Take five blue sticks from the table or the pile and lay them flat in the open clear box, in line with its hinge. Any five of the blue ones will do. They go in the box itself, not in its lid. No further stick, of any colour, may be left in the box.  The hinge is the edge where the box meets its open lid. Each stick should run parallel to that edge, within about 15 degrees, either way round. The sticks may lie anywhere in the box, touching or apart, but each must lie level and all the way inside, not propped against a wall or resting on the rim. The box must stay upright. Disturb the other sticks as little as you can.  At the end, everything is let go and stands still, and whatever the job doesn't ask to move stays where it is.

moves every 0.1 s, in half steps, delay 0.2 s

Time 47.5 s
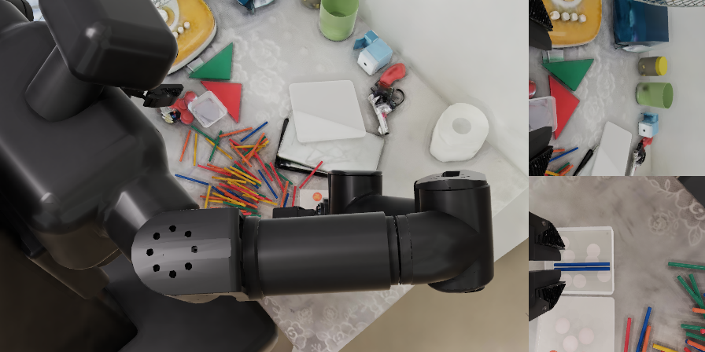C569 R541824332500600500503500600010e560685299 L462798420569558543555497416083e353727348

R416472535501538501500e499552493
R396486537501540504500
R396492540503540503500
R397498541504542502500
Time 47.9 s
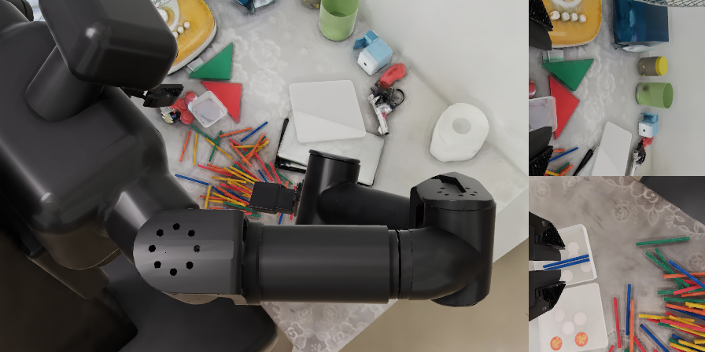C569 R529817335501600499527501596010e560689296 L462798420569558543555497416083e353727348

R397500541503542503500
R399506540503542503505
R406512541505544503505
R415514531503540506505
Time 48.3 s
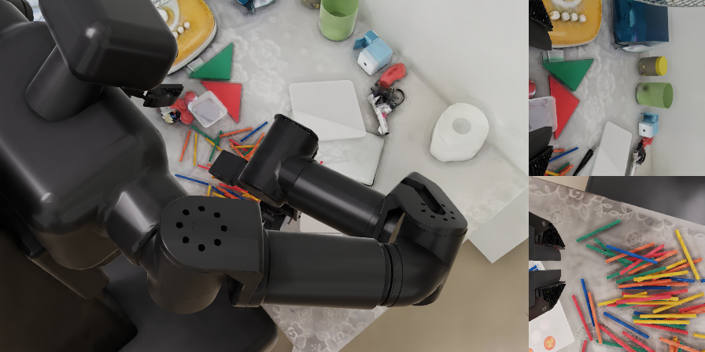C569 R510817341502600499555500584010e554712301 L462798420569558543555497416083e353727348

R437514538503538500500e452558543
R450512531500530500500e465538536
R464512519500522500500e480518529
R490508509499510499500
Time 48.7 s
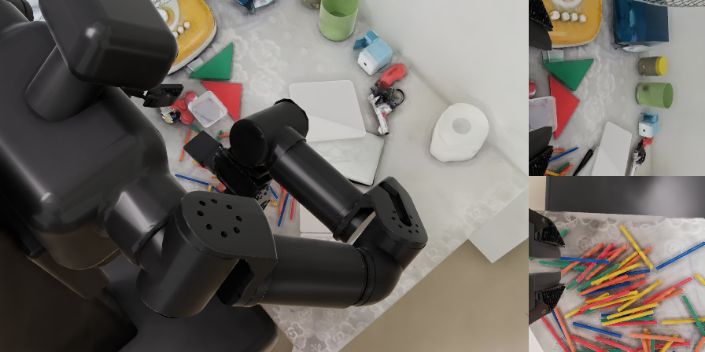C569 R495819346500600500573500568015e545728306 L462798420569558543555497416083e353727348

R500504497
hold
hold
hold
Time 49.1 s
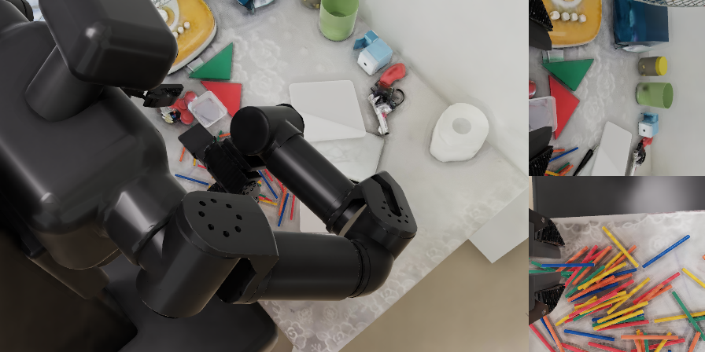C569 R492820348500600500578500563015e542731309 L462798420569558543555497416083e353727348

R500510500
R500518500
R497514497
R495514497501500501496e512476516
R497516500e517470522
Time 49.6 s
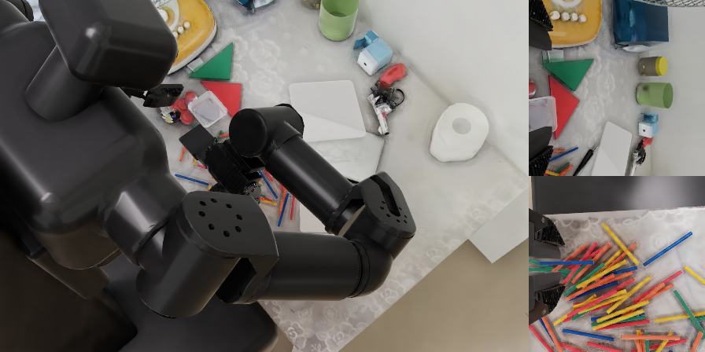C569 R492822349500600500577500563015e542731309 L462798420569558543555497416083e353727348

R506512500
R501512499
R500508500
R499510499e507480523
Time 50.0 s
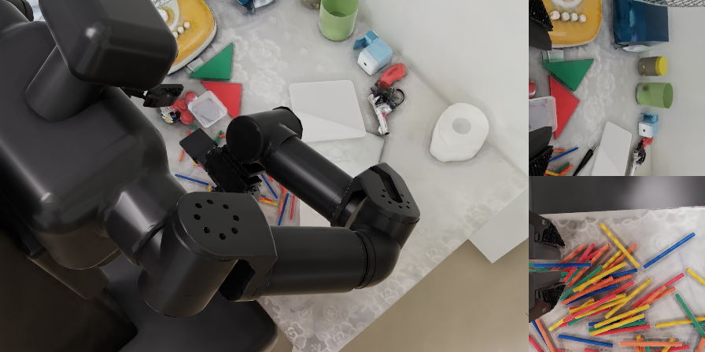C569 R492825348500600500578500563012e544727311 L462798420569558543555497416083e353727348

R497512500e507478526
R506508500500498497488
R504504499499500499488
R500500500500500500494
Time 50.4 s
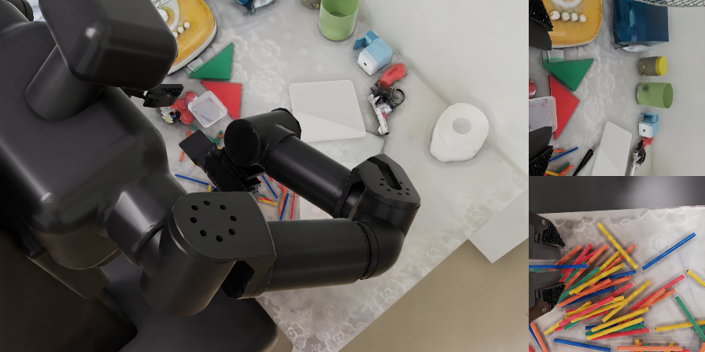C569 R491827348499600500577500563009e545725314 L462798420569558543555497416083e353727348

hold
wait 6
R500484500
R500468500
R508446500500494500498
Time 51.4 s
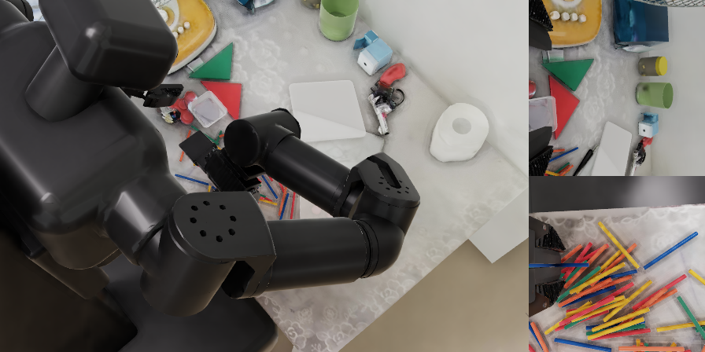C569 R492827348500600500577500563004e545724314 L462798420569558543555497416083e353727348

R517432501501490501498e529444509
R546452491503474500498e539432489
R572478476503460500498
R579490459500456500498
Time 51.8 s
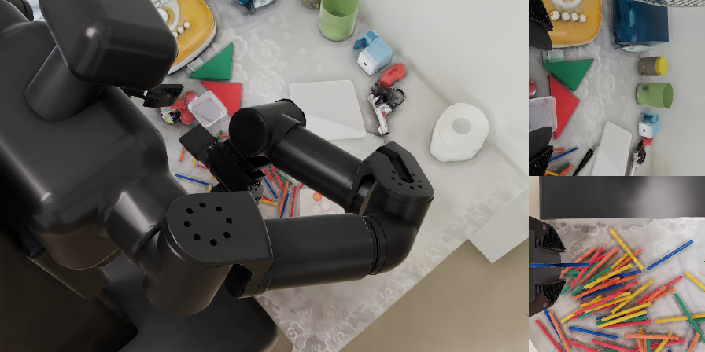C569 R495817347499600501573500568004e549717314 L462798420569558543555497416083e353727348

R573494459499454501498
R573502456499454501498
R582508451497456500498
R584514447496458501498
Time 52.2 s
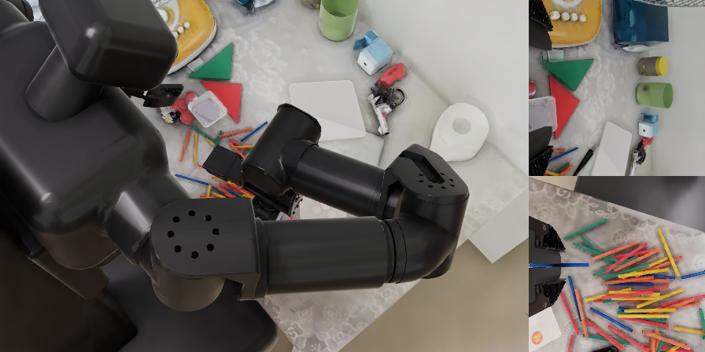C569 R510815343498600503548498588003e557700307 L462798420569558543555497416083e353727348

R585518451497458500498
R582522456497464497498
R571522463496470498498
R552516475497478500498e501488483
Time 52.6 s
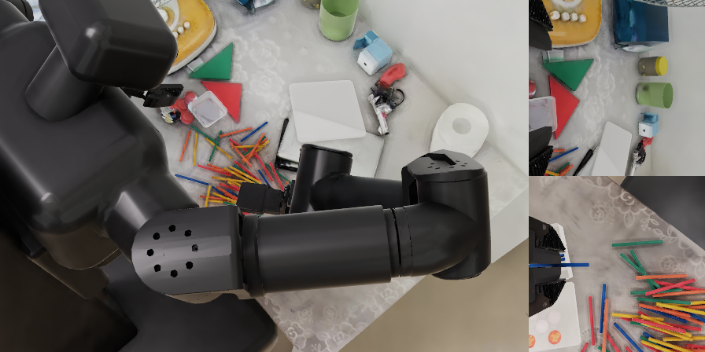C569 R525818335496600502517498599003e560683303 L462798420569558543555497416083e353727348

R539510484499486499498e504500478
R519506491
R509502498
hold
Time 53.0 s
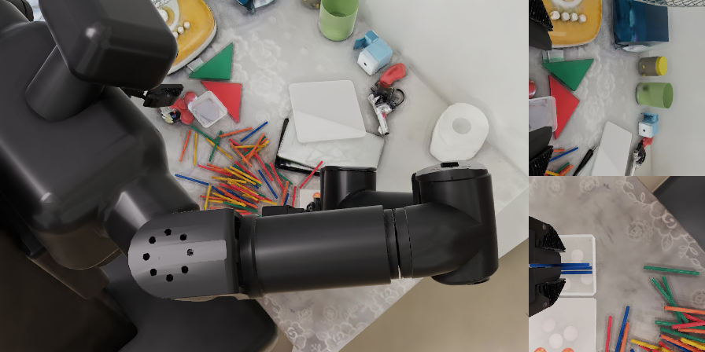C569 R534821331496600501502500600003e560680301 L462798420569558543555497416083e353727348

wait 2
R503512500
R503520500
R497516500
R497512503
